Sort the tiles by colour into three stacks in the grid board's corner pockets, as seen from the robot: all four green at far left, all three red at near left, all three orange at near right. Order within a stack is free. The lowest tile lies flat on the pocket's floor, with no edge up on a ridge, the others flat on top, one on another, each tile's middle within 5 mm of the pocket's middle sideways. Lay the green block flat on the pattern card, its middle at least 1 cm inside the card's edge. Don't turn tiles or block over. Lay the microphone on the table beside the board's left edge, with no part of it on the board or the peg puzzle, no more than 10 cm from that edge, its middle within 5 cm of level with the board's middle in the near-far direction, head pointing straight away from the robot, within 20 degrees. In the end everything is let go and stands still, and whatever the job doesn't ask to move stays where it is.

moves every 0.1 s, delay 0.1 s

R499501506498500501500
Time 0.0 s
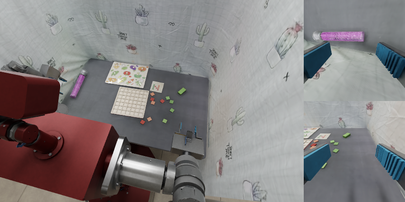C560 R548693324522535591597501476074e511660194 L361692387507594532481533407074e385667333

R497500513496501501500 L501502498
R496499515496501501500 L501502498
R496500514496500502500e528517513
R497500514496500502500e535518515
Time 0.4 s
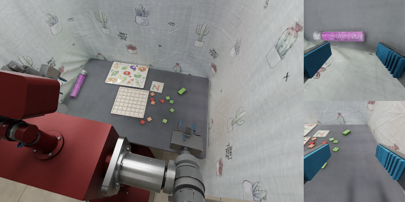C560 R547694328522542588597501475074e515665198 L361692387507594532481533407074e385667333

R497499514496500500500
R496499515496501501500
R497500514496501501500e524520527
R497499514496500502500e527519529
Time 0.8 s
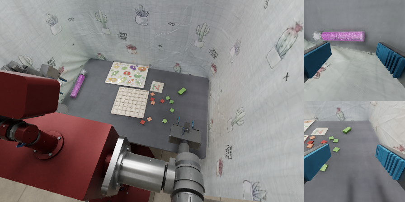C560 R546695333523549584597500474074e526674207 L361692387507594532481533407074e385667333

R497499515496500501500
R496498516496501501500
R496499514496501502500e514516536
R495498515496500502500e516513537
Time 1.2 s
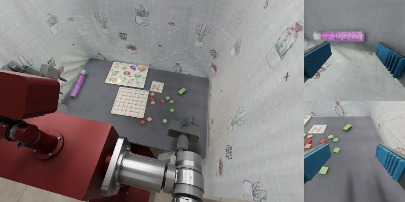C560 R545695339523555580596500473074e533682221 L361692387507594532481533407074e385667333

R495497514496500501500
R494496515496500502500
R493497514496500502500
R493496514496500502500
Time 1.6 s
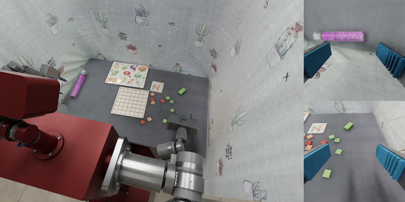C560 R543695344522561576596500472074e536687237 L361692387507594532481533407074e385667333

R492495514496501502500e506504541
R492494514496501501500e506501540
R493495513496500501500
R491494513497500502500
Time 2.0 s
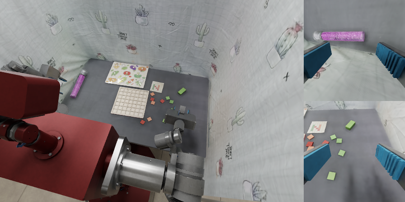C560 R541694349522567571596499471074e537689254 L361692387507594532481533407074e385667333

R490493512496500502500
R490492512496500502500
R491492512496500502500
R491493511496500502500e499492532
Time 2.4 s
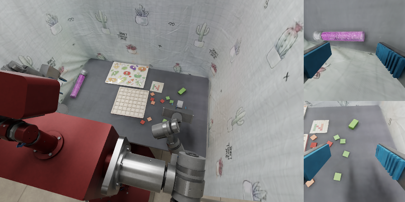C560 R537692353521573565596499471074e534687268 L361692387507594532481533407074e385667333

R490492510496500501500e499491531
R478480518496500501500
R466470527496500502500
R461466530497500502500
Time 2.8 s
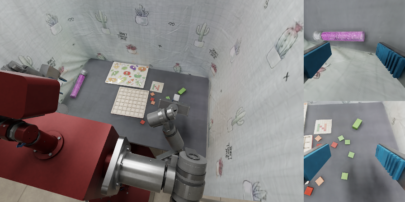C560 R531687359520578559595499469074e530682285 L361692387507594532481533407074e385667333

R461465529497500502500
R464467526496499502500e483461545
R465469525496499502500e487460539
R476478518497500501500
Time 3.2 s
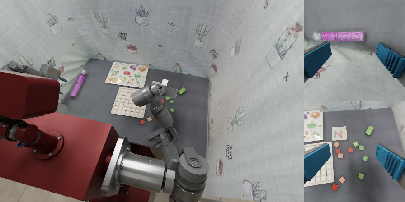C560 R516674371518582554595499469074e520668306 L361692387507594532481533407074e385667333

R485486510498500501500
R491493505
R496497502e505496503
R497498501e506498502
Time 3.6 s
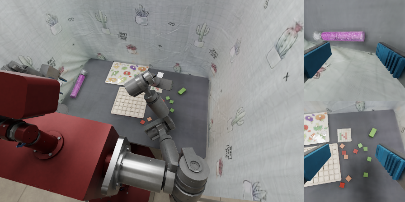C560 R511669374518584551595499468074e517660313 L361692387507594532481533407074e385667333

R499498501
R498498501
R498499501
R498499501
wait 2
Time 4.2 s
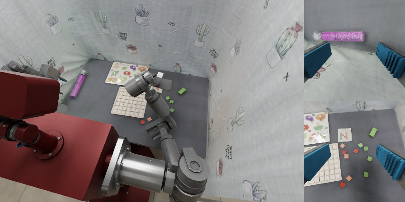C560 R511669374518584551595499468074e518660313 L361692387507594532481533407074e385667333

hold
hold
R498500504501503504464
R496501508501507508464
R498506506501508509487
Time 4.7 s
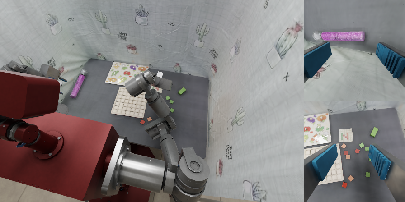C560 R510669375516585551594503465047e518660313 L361692387507594532481533407074e385667333

R500511503501508509500e512506496
R500513502501508510500e515507496
R502514502501508509500
R502514502500509509500
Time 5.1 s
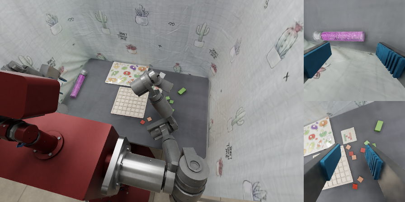C560 R509673377510585551587517454040e521662312 L361692387507594532481533407074e385667333

R501513502500509509500
R500513502500508509500e511506495
R500514502499508509500e515505496
R502514502499509508500
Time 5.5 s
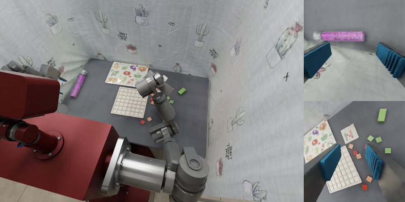C560 R510679378505586550576530442039e522665309 L361692387507594532481533407074e385667333

R501513502499509508500
R501513502499508509500
R501513502499508509500e510505495
R501514502498509508500e512503496
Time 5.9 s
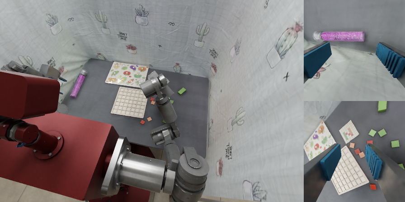C560 R510684379500587549563538433039e524668306 L361692387507594532481533407074e385667333

R501514502498509508500
R500513502498509508500
R501513502498509508500
R501513502498508508500e509503496
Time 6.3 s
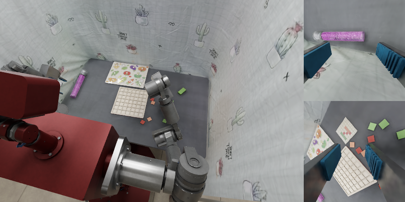C560 R511690380496588547548543423039e526670304 L361692387507594532481533407074e385667333

R500513502497508508500e511502497
R502514502497509508500
R501514502497510507500
R501513502497509507500
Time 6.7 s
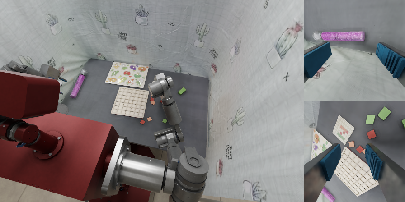C560 R511696381491589544532544416039e528671303 L361692387507594532481533407074e385667333

R500512502497509507500e506502497
R500513502497509507500e508501498
R501513502497509507500
R502513502496509507500
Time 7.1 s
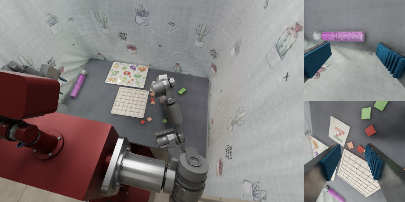C560 R511702382487590542514543411039e529672301 L361692387507594532481533407074e385667333

R501513502496509507500
R500513502496509506500
R500513502496509506500e505500500
R500507502498505504500e509499500
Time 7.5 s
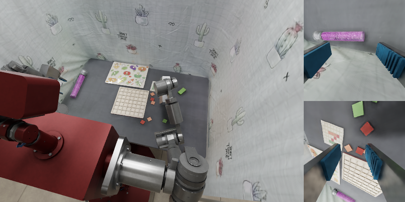C560 R511708383484591538497538408039e529673301 L361692387507594532481533407074e385667333

R501507501498505503500
R501509501497507504500
R501507501497505503500
R500507501497507504500
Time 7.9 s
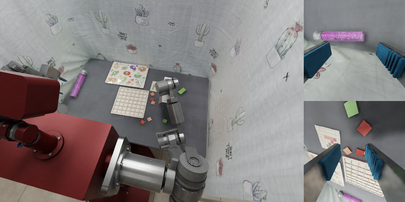C560 R512711383482592535487534407039e530673301 L361692387507594532481533407074e385667333

R500507502496509505500
R500504501498505503500e507498501
R500502500498505503500e508498501
R501504500496509505500
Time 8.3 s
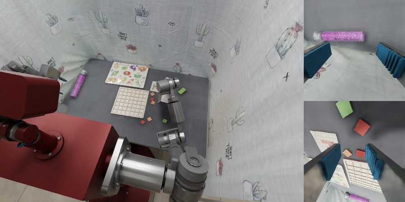C560 R512714383480592534475528407039e531672301 L361692387507594532481533407074e385667333

R500504501495510505500
R500503501495509504500
R500503500495509505500
R500503500495510505500
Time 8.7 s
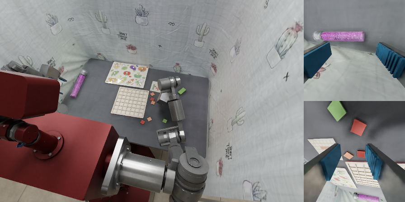C560 R512715384478593530460520410039e531671303 L361692387507594532481533407074e385667333

R501503501495510504500
R500503500495509504500e506495504
R500503500495509504500e507495504
R501504500495509503500
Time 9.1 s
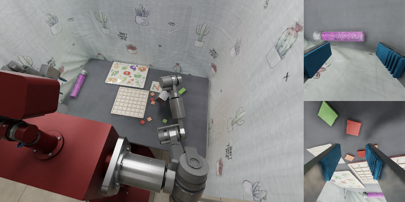C560 R512717383476594526446509417039e531669305 L361692387507594532481533407074e385667333

R502504500495510503500
R501503500495510504500
R501503500497506502500
R501503500499503501500
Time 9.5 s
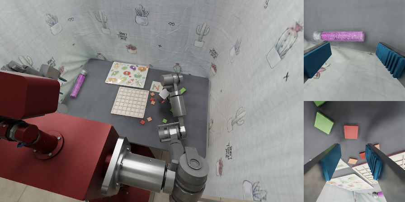C560 R513719383475594523434501425039e531668306 L361692387507594532481533407074e385667333

R501503500
R501504500e507499500
R502504500e508498500
R503503500
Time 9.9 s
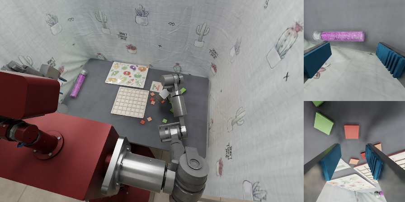C560 R513719384475594523432500426039e532668306 L361692387507594532481533407074e385667333

hold
hold
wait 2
R501503499500505500500
R502506497500511500500
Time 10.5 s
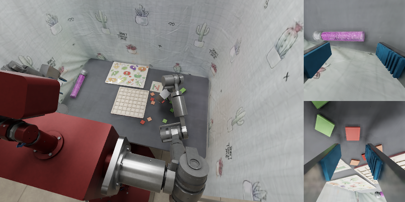C560 R514720384475594523431500428039e533668305 L361692387507594532481533407074e385667333

R502507497500507500500
R503507499
R503505500
R502504500
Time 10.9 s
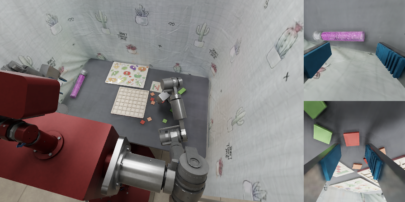C560 R515723383477594525426500433039e532670303 L361692387507594532481533407074e385667333

R501504500
R500504500
R500502500500500500474e505498501
R500500500500500500474e506498501
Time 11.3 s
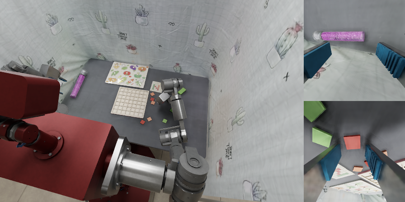C560 R515724383477594525426500433031e533671303 L361692387507594532481533407074e385667333

R501500500500500500492
hold
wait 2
R499495501
R497490501
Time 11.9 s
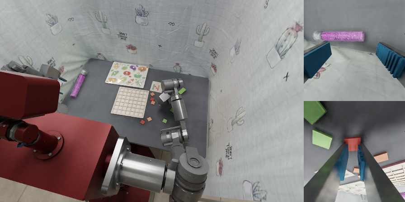C560 R516725383477594525426500433015e534670303 L361692387507594532481533407074e385667333

R488484505500506500500
R480480509500511500500
R479482509500512500500
R481485508500513499500
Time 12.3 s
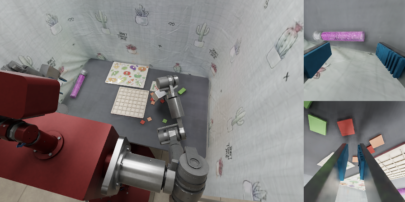C560 R510718385480594527418499443015e530669305 L361692387507594532481533407074e385667333

R484491506500512500500
R488496505500510500500e497497503
R493498503500507500500e502497503
R494500502500508500500
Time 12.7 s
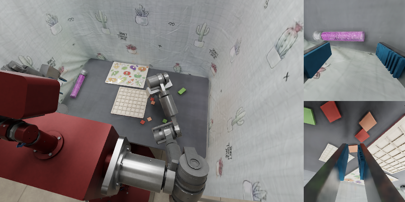C560 R503714388485594530410500457015e525667307 L361692387507594532481533407074e385667333

R493501503500511500500
R494501502500507500500
R497501502500508500500e502498501
R498502502500513500500e502498501
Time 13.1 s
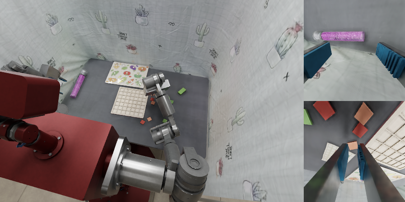C560 R501714389490594532405500470015e523667307 L361692387507594532481533407074e385667333

R497502501500513499500
R497502501500513499500
R497501501500513500500
R497501501500513500500e499497502
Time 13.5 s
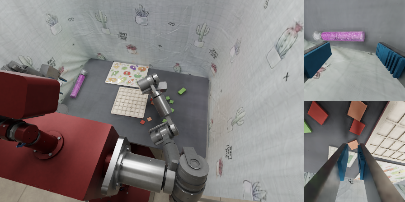C560 R501715390497594534400500491015e521666308 L361692387507594532481533407074e385667333

R497502501500513500500e501496503
R498503500500512500500
R498502500500512500500
R498503500500513500500
